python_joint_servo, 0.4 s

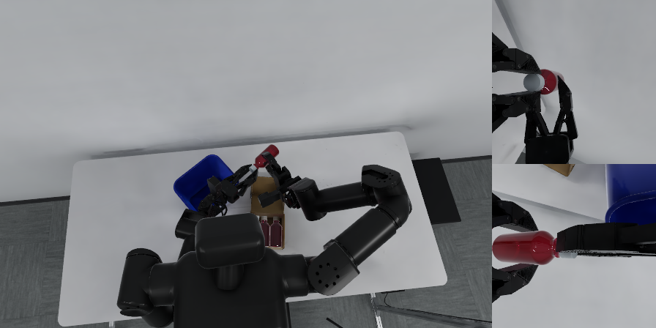R joints -99 -57 143 -134 -10 46 -30, 464 -147 306, 81 39 -43, 39 19 90, 50. L joints 15 1 -21 -114 4 18 -26, 414 -91 312, 65 -75 -14, -70 -66 26, 29. Camera -10 -43 1512, 35 -2 -94, -6 -100 0
right.servo_j([-1.729, -0.989, 2.495, -2.332, -0.169, 0.804, -0.531])
right.gripper.move(0.050)
left.servo_j([0.257, 0.022, -0.358, -1.984, 0.071, 0.307, -0.460])
left.gripper.move(0.029)

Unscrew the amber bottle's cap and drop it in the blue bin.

right.servo_j([-1.728, -0.988, 2.494, -2.332, -0.169, 0.804, -0.533])
right.gripper.move(0.007)
left.servo_j([0.271, 0.041, -0.329, -2.035, 0.350, 0.440, -0.370])
left.gripper.move(0.000)
